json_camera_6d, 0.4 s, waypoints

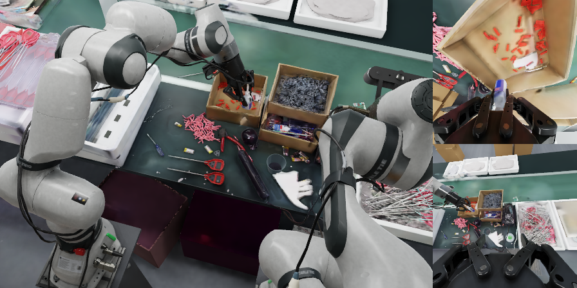R 356 -45 906, 10 5 99, 96 25 -11, 89. L 109 -154 1333, 41 76 50, 68 -62 39, 29. Camera 1151, 0 -52 -85
{"right": {"position": [0.356, -0.045, 0.906], "rotation": [0.254, -0.967, 0.022, 0.962, 0.251, -0.106], "gripper": 0.089}, "left": {"position": [0.109, -0.154, 1.333], "rotation": [-0.603, -0.183, 0.776, 0.684, -0.619, 0.386], "gripper": 0.029}}

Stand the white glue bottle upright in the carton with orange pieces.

{"right": {"position": [0.356, -0.045, 0.905], "rotation": [0.254, -0.967, 0.022, 0.962, 0.251, -0.106], "gripper": 0.089}, "left": {"position": [0.108, -0.137, 1.386], "rotation": [-0.615, -0.204, 0.762, 0.686, -0.615, 0.389], "gripper": 0.000}}
